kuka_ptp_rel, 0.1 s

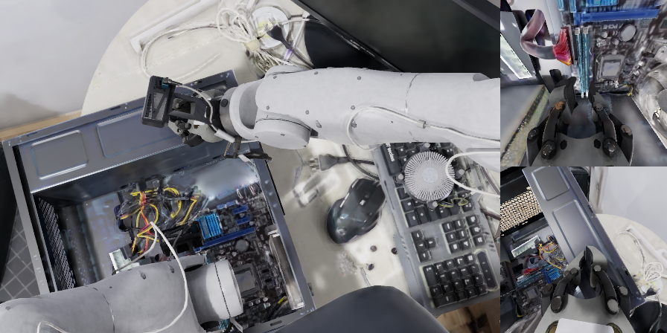R joints -154 72 133 -84 23 -3 6, 548 15 207, 43 61 -67, 82 -57 0, 0. L joints -28 -81 51 -115 -87 37 2, 276 76 85, 5 -2 -100, -14 -99 1, 18. Camera 204 38 1277, 20 -10 -97, -43 -90 0

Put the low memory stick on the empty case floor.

L: GRIP(18.5)
